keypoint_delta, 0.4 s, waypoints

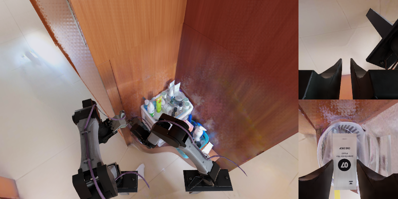R -71 1041 451, -28 68 68, 80 -23 55, 38. L -232 777 302, 23 97 10, 47 -2 -88, 13. Camera 1160, -2 82 57, 100 2 0

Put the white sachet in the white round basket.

R500512501532491521471508479 L500500500498501504502500496
